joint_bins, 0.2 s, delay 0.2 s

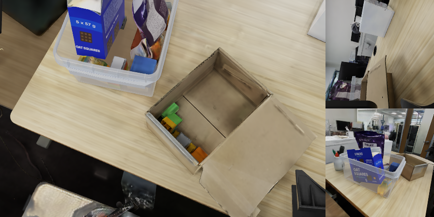R joints -64 96 51 6 -68 39, 296 -221 117, 96 15 -23, -18 -29 -94, 74. Camera 147 3 766, 31 11 -94, 32 -95 0

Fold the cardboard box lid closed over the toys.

132 126 124 133 131 132 255
